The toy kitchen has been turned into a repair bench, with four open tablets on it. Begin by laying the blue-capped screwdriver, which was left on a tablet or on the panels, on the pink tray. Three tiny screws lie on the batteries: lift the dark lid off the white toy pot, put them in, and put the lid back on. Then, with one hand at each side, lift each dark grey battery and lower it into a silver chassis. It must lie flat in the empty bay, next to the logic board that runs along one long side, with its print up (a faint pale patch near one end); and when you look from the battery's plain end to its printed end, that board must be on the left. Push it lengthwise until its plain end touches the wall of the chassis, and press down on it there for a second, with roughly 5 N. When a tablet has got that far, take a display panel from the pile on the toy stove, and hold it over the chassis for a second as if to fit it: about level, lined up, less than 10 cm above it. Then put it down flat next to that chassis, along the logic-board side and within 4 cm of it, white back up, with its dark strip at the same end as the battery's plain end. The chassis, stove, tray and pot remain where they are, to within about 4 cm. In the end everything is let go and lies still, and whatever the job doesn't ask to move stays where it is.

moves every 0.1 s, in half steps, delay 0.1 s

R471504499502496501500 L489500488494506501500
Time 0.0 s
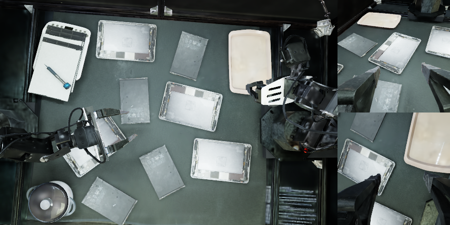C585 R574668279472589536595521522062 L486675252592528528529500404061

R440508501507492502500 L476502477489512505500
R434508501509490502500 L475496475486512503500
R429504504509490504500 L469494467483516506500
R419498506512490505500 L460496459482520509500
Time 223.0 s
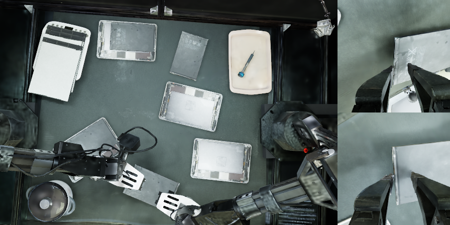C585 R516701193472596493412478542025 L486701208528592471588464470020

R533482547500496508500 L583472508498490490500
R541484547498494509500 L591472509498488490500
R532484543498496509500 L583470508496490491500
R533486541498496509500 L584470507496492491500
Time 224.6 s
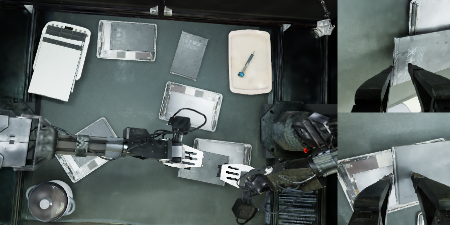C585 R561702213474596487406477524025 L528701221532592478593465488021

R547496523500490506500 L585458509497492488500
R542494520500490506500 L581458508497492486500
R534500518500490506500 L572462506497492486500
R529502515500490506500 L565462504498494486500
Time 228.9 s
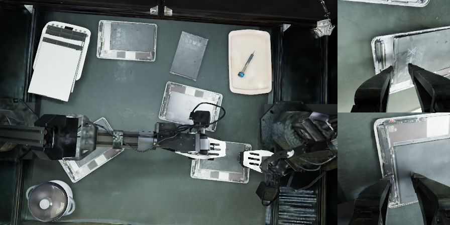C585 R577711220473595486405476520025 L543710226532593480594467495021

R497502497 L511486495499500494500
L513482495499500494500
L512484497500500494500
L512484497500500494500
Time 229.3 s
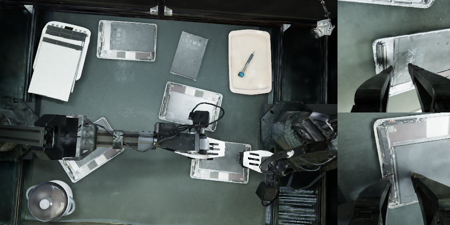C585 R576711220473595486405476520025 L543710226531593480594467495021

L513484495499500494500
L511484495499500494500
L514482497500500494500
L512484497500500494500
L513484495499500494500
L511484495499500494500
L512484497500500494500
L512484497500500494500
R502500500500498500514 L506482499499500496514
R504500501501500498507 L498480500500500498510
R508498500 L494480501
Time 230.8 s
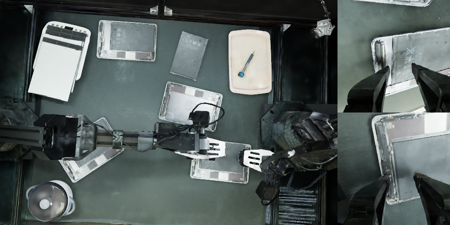C585 R577708221473595487405476521032 L543708225532593480594467496032

R506472492 L495448503
R506482490 L495458503
R506492490 L497468503
R504496491 L499470504
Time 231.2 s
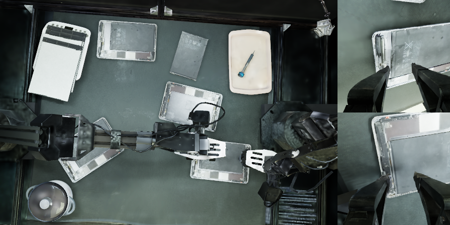C585 R577706221473595487405476521032 L542706225532593480594467496032

R504496491 L499472502
R504498491 L499472502
R504498491 L499472502
R504498493 L499480502
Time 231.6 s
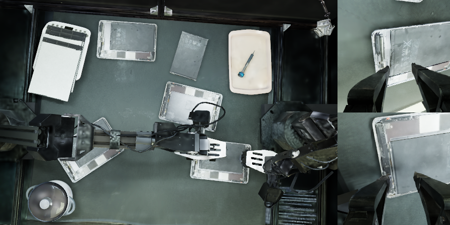C585 R577705221473595487405476520032 L542704225532592480594466496032

R503500497 L499490502
L499496502
hold
hold
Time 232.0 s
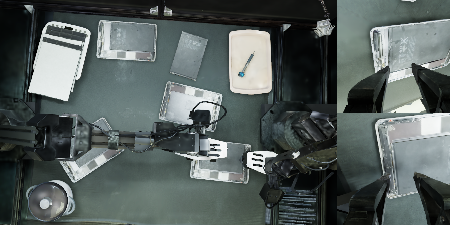C585 R577705220474595487405476520032 L542702225532592480594466496032

hold
R490496501 L492500525500486500500
R480490503 L484498552500472502500
R463490508501502498500 L484494574500460502500
R449492511503504495500 L482496589500456502500
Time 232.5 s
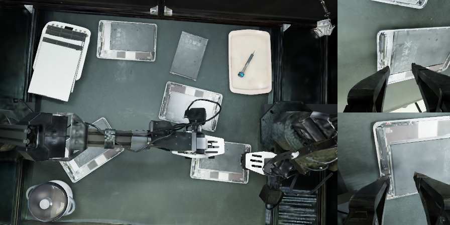C585 R573704220474596486404476517032 L540701233534593486594467512032

R441498513506504490492 L478498592500456502500
R436502515507502488492 L477500587503456503500
R434504515507502486490 L478500584503456503500
R434506515507502486493 L475502581501458504500
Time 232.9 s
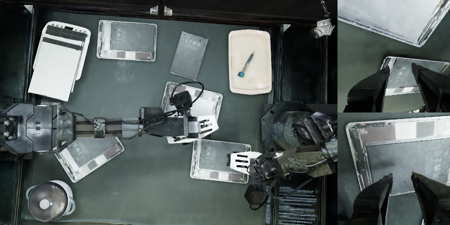C585 R563703221480597490403481515023 L537700246535593495588468535032

R434506515509502485491 L476502583501456504495
R434506515509500485494 L476502583501456504495
R434504515509500485492 L476502583503456503500
R432502517509500485495 L475502581503458505500
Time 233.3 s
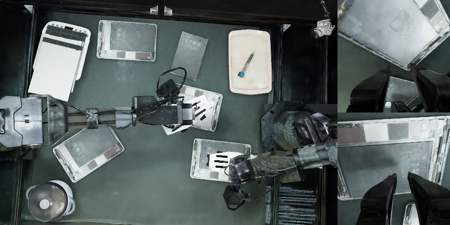C585 R550704223489599495401490513011 L533699261534594506574470561027

R435502519509500485495 L474504583501458506500
R435502519509500485500 L473504581501456506500
R444506516507500488493 L472504584501456506500
R454506514506500492500 L472504584501456506500
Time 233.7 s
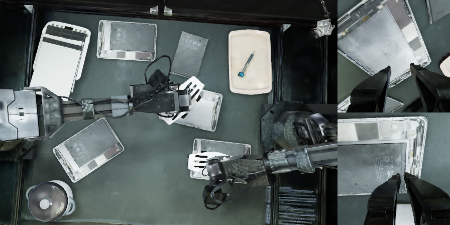C585 R540705224497600499401497511000 L529698272530594514557471576027

R470510510 L472504582501458506495
R484512508500502502500 L477502578501460504495
R492508508 L484500560501472504500
R496506507 L490502548500478502500
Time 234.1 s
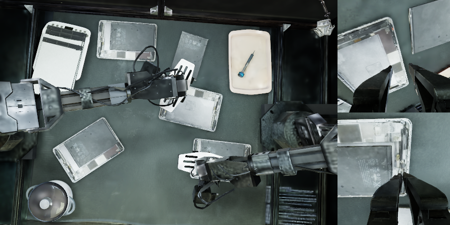C585 R536707224497600500401497511000 L525697285523595521538471588023

R500506508 L490508542501480504500
R500506508 L492512539501480504500
R500504508500500502500 L491514535501484504500
R502504508 L490522532499486504500
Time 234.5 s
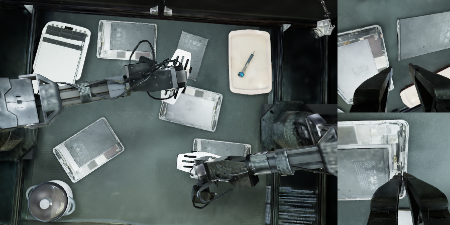C585 R535709224496600500401497511000 L524694290521595524528471591023

R507506511500502500500 L493524520499492504500
R511512512501502496500 L495526514500496506500
R516514512502502493500 L498528507
R516516512502502493500 L497528505
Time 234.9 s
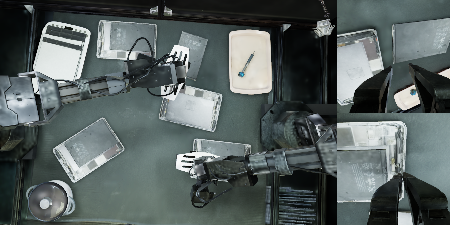C585 R535710224497600500401497511000 L523694292520595525526471592023

R514514513502502493500 L499528504
R513512511501502496500 L499528504
R513510511 L497520505
R515510511 L499510504
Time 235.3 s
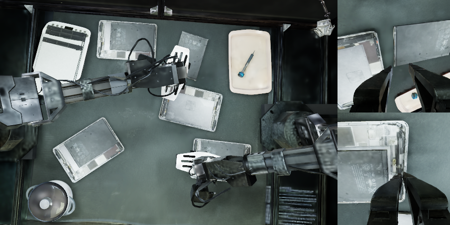C585 R535710224497600500401497511000 L523697293518595524526471592023

R515512511502502493500 L499504504
R515512511502502493500
R513510511
R513508511
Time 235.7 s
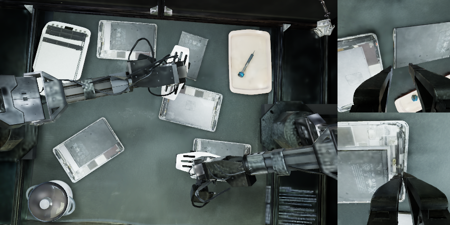C585 R535710224497600500401498511000 L523697293518595524526472592023

R513510511
R513510511
R513510511
R513510511
R513510511
R513510511
R513510511
R513510511
R509500504500500498500
R503492497500500500500
R506486499
R508480500
R511484503
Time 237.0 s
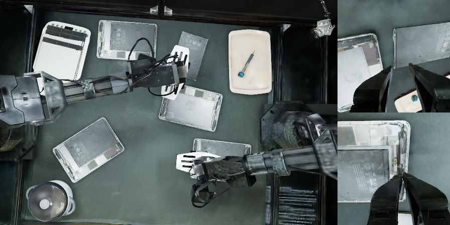C585 R536710224499600500401499510000 L523697293518595524526472592023

R514488507500504500500
R516492506
R512498505
R510502506
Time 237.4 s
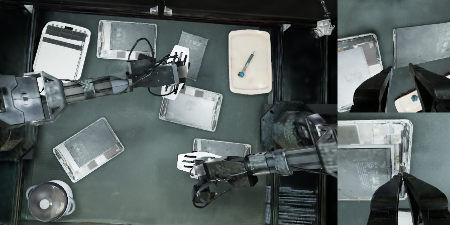C585 R536709224499600500401499511000 L523697293518595524526472592023

R507506504
R509510504
R514512505
R516514506
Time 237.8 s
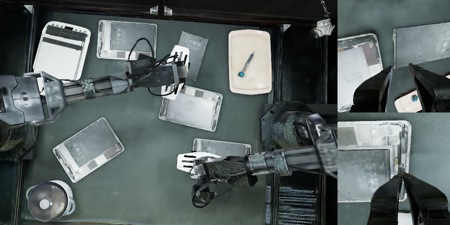C585 R536710224498600500401498511000 L523697293518595524526472592023

R516510506
R516506506
R514504505
R514502505
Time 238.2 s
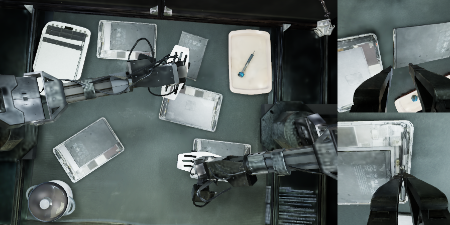C585 R536711224498600500401498511000 L523697293518595524526472592023

R514502505
R512502505
R512502505
R510502506
R507500504
R505500503
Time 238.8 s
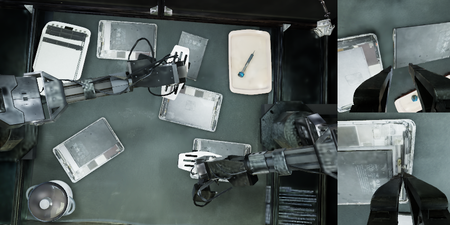C585 R537711224498600500401498511000 L523697293518595524526472592023

R503502503
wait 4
R504500501501500498514
R506500500501500498509
R506500499500500500513
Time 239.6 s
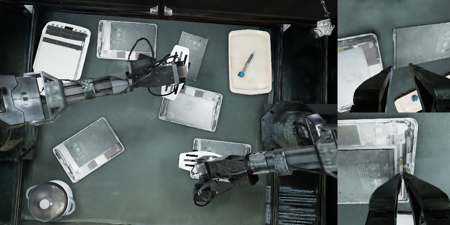C585 R538711225499600501401499512009 L523697293518595524526472592023

R505500497500498500507
R505500497500498500513
R507500496500498500510
R503498495499500502512
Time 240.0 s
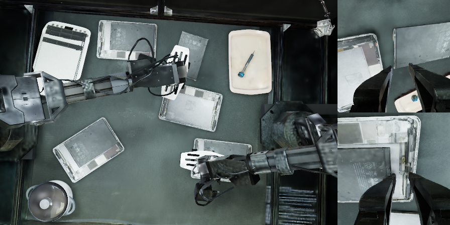C585 R539711225500600501401500512021 L523697293518595524526472592023

R499498494499500502508
R499500494499500502505
R497500495
R495498495
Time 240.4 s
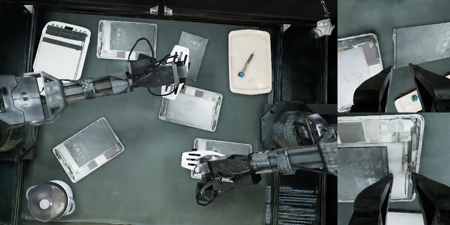C585 R540711225499600501401499512025 L523697293518595524526472592023

R497498495
R497498495
R497498495
R497498495500498502492
R495496495500498502492
R499474494499498502494
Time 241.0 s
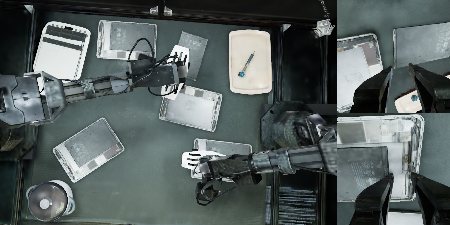C585 R540711225499600501401499512019 L523698293518595524526472592023

R503450495
R529454493500498506495
R553470488501498510495
R562484486501498512500
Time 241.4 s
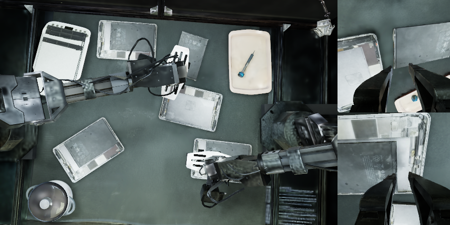C585 R546706224498600501401498513014 L523698293518595524526472592023

R567488487502498514495
R569490486500498515500
R569492486499496513500
R569494486501496512500
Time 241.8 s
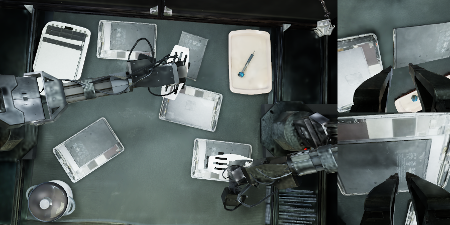C585 R559705223492600501401491513009 L523698293518595524526472592023

R573494487501496512500
R569494488501496512500
R539496492500496508500
R533500492500496506500
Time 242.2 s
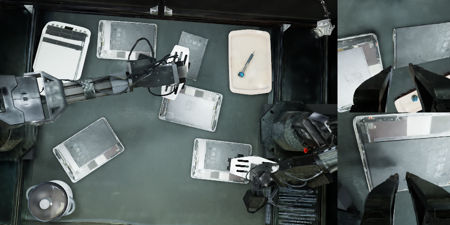C585 R572705221486599502402486512009 L523698293518595524526472592023

R531504494500498506500
R535504491500496506500
R527504491501496506500
R513510493
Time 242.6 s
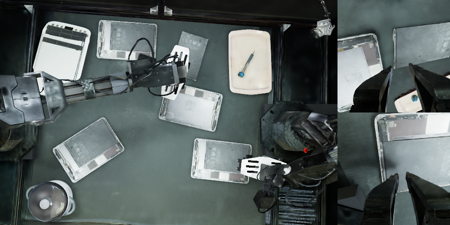C585 R578706220483598502402483513009 L523698293518595524526472592023

R503516495
R497516497
R495510497
R497510497
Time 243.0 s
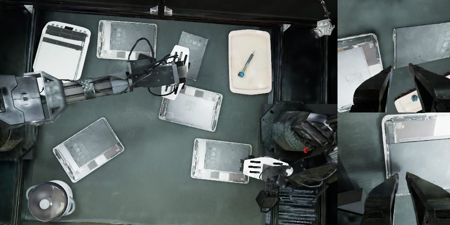C585 R579708220482598502402482512009 L523698293518595524526472592023

R498514499
R497512497
R500510500
R502510501501498498500
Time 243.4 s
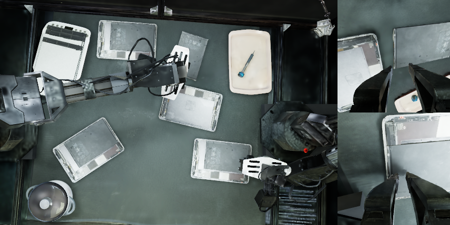C585 R579710220482598502402482512009 L523698293518595524526472592023

R500508500
R498506500
R500504500
R500504498
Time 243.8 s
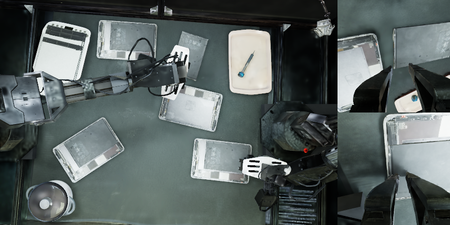C585 R579710220482598502402482512009 L523698293518595524526472592023

R500504500
R500504500
R498504500
R500504500
R500504498
R500504500
R500504500
R498504500
R500504500
R500504498
R500504500
R500504500
R498504500
R500504500
R500504500
R500504500
R500504500
R500504500
R498504499
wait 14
R497502497500500500500
R497500497
R497500497
R498502499
R498502499
R498502499
R498502499
R498502499
R498502499
R498502499
R498502499
R498502499
R498502499
R498502499
R498502499
R498500499
R497500497
R495500497
R495500497
R495500497
R495500495498500500500
R495500495
R497500497
R497500497
R495500497
R495500497
R497498497
R497498497
R495500497
R495498497
R495498497
R497498497
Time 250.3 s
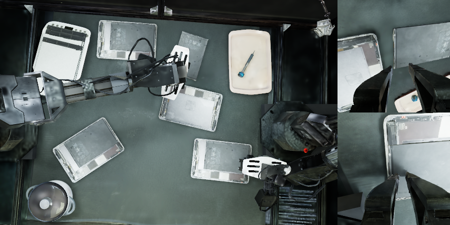C585 R579710220482598502402482512009 L523698293518595524526472592023

R495498497
R495498497
R497498497499500502500
R495498495
R495498497
R498498499
hold
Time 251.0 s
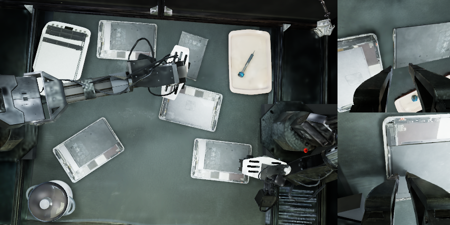C585 R579710220481598501402482512009 L523698293518595524526472592023

hold
hold
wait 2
R492468500 L492500500
R488440501 L481502499
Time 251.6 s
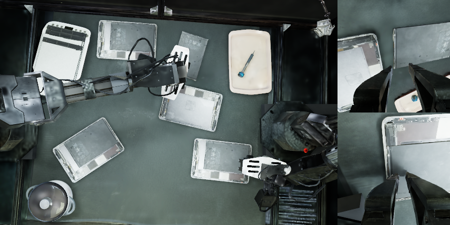C585 R578709220481598501402481511009 L523698293518595524526472592023

R488450501 L485496500
R490454523495516503500 L478484502
R490452542491530506500 L468482502
R491462535493526506500 L472480505
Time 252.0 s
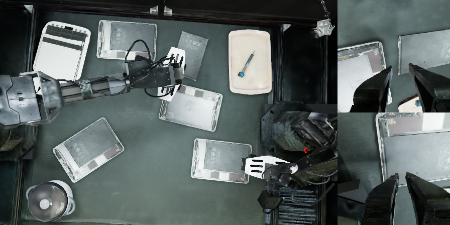C585 R577700223479598500404479519009 L519700292517596524527472592023

R496476540493528506500 L466484505
R500484549491534504500 L453486504
R504488563491542504500 L443486504
R504492565491546504500 L439486505
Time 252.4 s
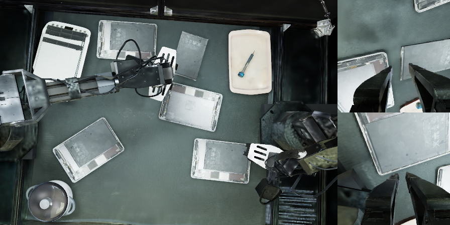C585 R576695233474597499413477543009 L510699293517596524526472592023

R505494561492546502500 L437490504
R505494559494546500500 L437490504
R504496557495546497500 L439492503
R502498557495546495500 L439492503
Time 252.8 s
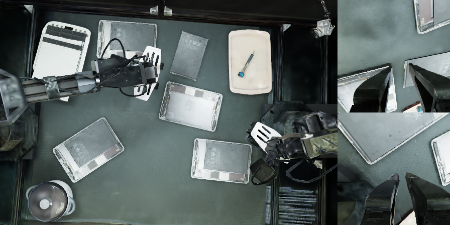C585 R576693243473596503429478567009 L500699293517595524526472592023

R500498556494544491500 L445494504
R496494555495546489500 L451496502
R491492554493546489500 L468496502
R489490554493544487500 L477498500
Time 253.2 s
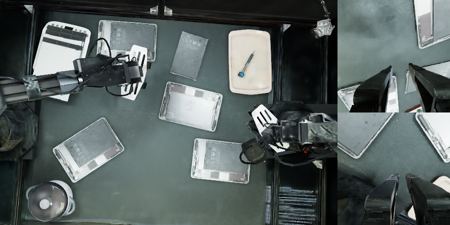C585 R576693253481598507449484585009 L493698293518595524525472593023

R488490557491544488500 L500498500
R486492557490544486500 L517496502
R483494562488544487500 L537496501
R480494565486542487500 L547502498
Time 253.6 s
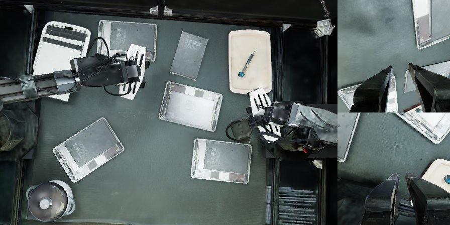C585 R574692262490599506470492595009 L495697294518595525525471592023

R475494572485542489500 L557504496
R474494577485542489500 L562504490
R481496553490528494500 L543504491
R479496553489524497506 L539502490
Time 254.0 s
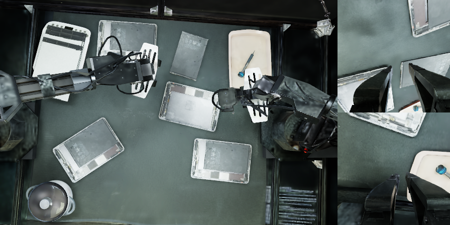C585 R571691274497600499494501600009 L504697294518595525525471592023

R471498563487524497506 L542502493
R471498572487526497500 L542502493
R467500573487524499500 L541500491
R463500574488520501500 L541500491
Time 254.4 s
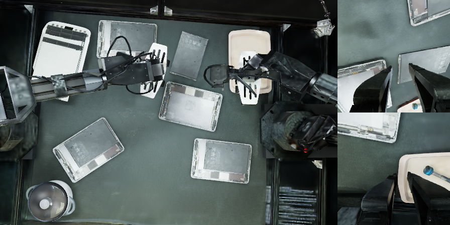C585 R566692284499600492508508599014 L509697295518595525525471593023

R460500578488520503500 L543500491
R470498559493514504500 L533500492
R468500560493512506505 L532500490
R463502565493510506505 L535500491
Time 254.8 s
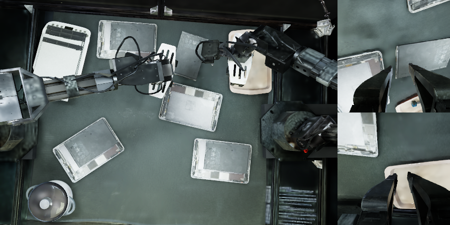C585 R560693296497599486519515597017 L516698295518595525525471593023

R458502577491512506500 L539502490
R467498558495508505500 L530502490
R466500558496506507500 L527504493
R459502564496506509500 L529508493
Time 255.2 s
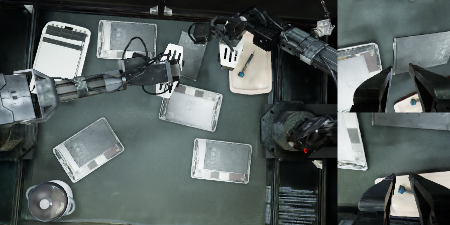C585 R555694305495598482523519596018 L520698295518595525524471593023

R453502574497508511500 L530510494
R465498557498506509500 L525506492
R463498557499504511500 L519508493
R454502563499502513500 L518512491
